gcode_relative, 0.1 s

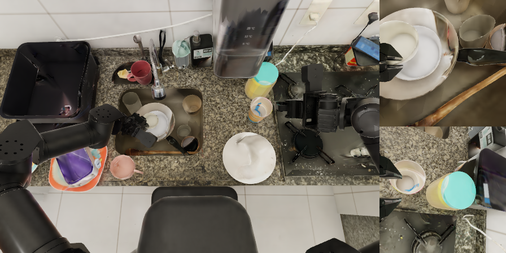R 486 -304 315, 49 19 -85, 16 -98 -13, 29. L 479 226 95, 27 -20 -94, -76 56 -33, 5. Camera 150 -1 1048, 33 3 -94, 1 -100 -2

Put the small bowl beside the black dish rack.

T1 G91 G1 X0.0 Y0.0 Z0.0 A0.0 B0.0 C0.0 S30.3
T2 G91 G1 X0.5 Y0.6 Z0.9 A0.0 B0.0 C0.0 S0.0
